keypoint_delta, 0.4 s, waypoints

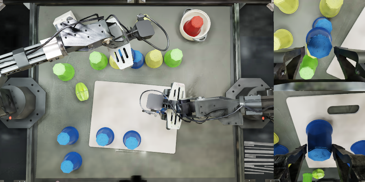R 99 757 -9, -38 92 6, -13 0 -99, 51. L -43 688 174, 18 98 5, 38 -2 -92, 54. Camera 850, 1 100 5, 100 -1 0

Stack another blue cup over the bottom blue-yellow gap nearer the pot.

R483425555501499493493498525 L473432552508500505494499509
